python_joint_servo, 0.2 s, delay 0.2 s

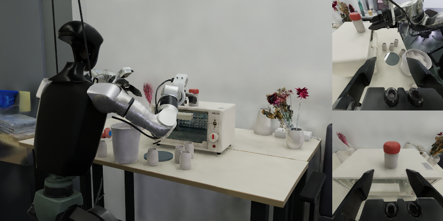R joints -44 -54 -3 -14 74 48 -27, 398 -192 212, 96 10 -25, 10 -99 -1, 67. L joints -86 47 -38 25 -43 28 -76, 326 12 227, -7 -90 -42, -100 7 2, 63. Camera -730 -816 412, 83 53 -18, 54 -84 0
right.servo_j([-0.759, -0.938, -0.050, -0.249, 1.296, 0.833, -0.478])
right.gripper.move(0.067)
left.servo_j([-1.494, 0.821, -0.665, 0.437, -0.746, 0.495, -1.335])
left.gripper.move(0.063)

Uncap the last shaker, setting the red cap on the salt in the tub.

right.servo_j([-0.763, -0.934, -0.063, -0.251, 1.281, 0.826, -0.483])
right.gripper.move(0.066)
left.servo_j([-1.500, 0.815, -0.659, 0.453, -0.748, 0.486, -1.341])
